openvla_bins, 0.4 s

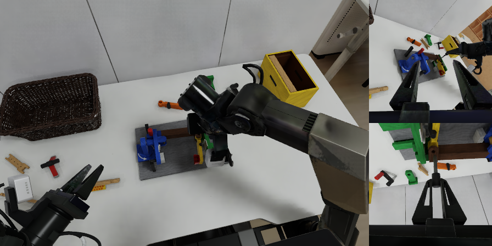R 46 3 609, -20 5 98, -98 8 -20, 12. L -188 96 460, 43 -69 58, 73 -11 -67, 50. Camera 671, 0 -51 -86

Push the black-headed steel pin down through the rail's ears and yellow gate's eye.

129 129 131 129 128 127 0 128 128 128 128 128 128 139
